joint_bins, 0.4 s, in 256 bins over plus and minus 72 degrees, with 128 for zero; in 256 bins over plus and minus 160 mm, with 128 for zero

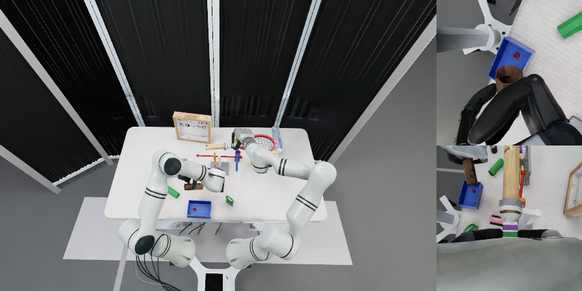R joints 74 -48 49 -109 51 54 -84, 467 -85 316, -10 58 -81, 99 13 -3, 19, tips -15 99 106, -32 117 133, -29 87 77, -41 86 60, -60 81 54. L joints -123 -76 -14 -90 -98 84 82, 307 123 189, -37 -9 -92, 84 39 -38, 31, tips 17 93 113, 42 119 139, 36 84 80, 49 85 63, 64 81 53. Camera -173 -37 1255, 56 2 -83, 3 -100 -1

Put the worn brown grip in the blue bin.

128 128 128 128 128 128 128 0 128 128 128 128 128 128 128 128 128 128 128 128 128 128 128 125 108 128 148 120 134 135 0 128 128 128 128 128 128 128 128 128 128 128 128 128 128 128
